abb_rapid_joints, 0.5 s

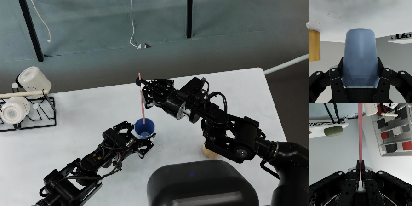R joints 56 -23 37 96 -95 13 -19, 498 24 303, 71 69 -14, -64 71 29, 4. L joints -32 24 -33 -87 130 -11 -3, 432 19 98, 57 -70 -42, 78 63 0, 65. Camera -55 60 1231, 46 -6 -89, -14 -99 0
T_ROB_R: MoveAbsJ [56.1,-22.8,36.5,95.5,-95.2,12.9,-19.0], vmax, fine, tool0;
T_ROB_R: g_MoveTo 4.3;
T_ROB_L: MoveAbsJ [-31.8,24.3,-33.2,-87.3,129.6,-11.1,-3.0], vmax, fine, tool0;
T_ROB_L: g_MoveTo 64.9;

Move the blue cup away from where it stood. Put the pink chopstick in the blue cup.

T_ROB_R: MoveAbsJ [51.5,-21.9,33.0,94.1,-100.1,7.7,-16.6], vmax, fine, tool0;
T_ROB_R: g_MoveTo 0.0;
T_ROB_L: MoveAbsJ [-31.8,24.4,-33.3,-87.4,129.5,-11.1,-3.0], vmax, fine, tool0;
T_ROB_L: g_MoveTo 45.8;
